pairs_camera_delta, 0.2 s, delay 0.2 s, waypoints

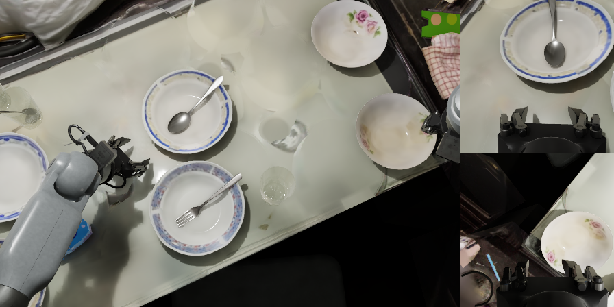R 447 -34 1070, 23 12 97, -88 -39 26, 57. L -229 -7 1274, 29 -22 93, 71 70 -6, 69. Camera 1249, 0 -29 -96

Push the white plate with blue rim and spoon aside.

R: position x=-1 y=+0 z=+0 grip=-1 | L: position x=+30 y=-22 z=+12 rotation rx=+0.3 ry=-0.5 rz=-1.5 grip=+1
